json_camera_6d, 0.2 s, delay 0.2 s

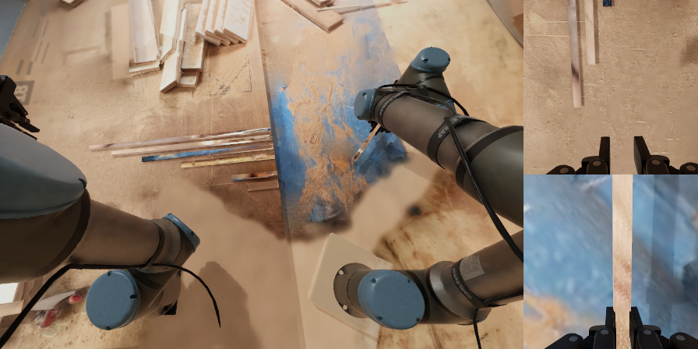R 424 -165 835, 4 37 93, 78 57 -26, 14. L -632 -113 611, 1 37 93, 10 93 -36, 23. Camera 755, 0 -36 -93
{"right": {"position": [0.424, -0.165, 0.835], "rotation": [0.624, -0.734, 0.266, 0.780, 0.570, -0.259], "gripper": 0.014}, "left": {"position": [-0.632, -0.113, 0.611], "rotation": [0.995, -0.094, 0.029, 0.098, 0.926, -0.365], "gripper": 0.023}}

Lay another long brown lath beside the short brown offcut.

{"right": {"position": [0.349, -0.160, 0.793], "rotation": [0.710, -0.663, 0.238, 0.704, 0.653, -0.279], "gripper": 0.000}, "left": {"position": [-0.632, -0.113, 0.611], "rotation": [0.995, -0.094, 0.030, 0.098, 0.926, -0.365], "gripper": 0.024}}
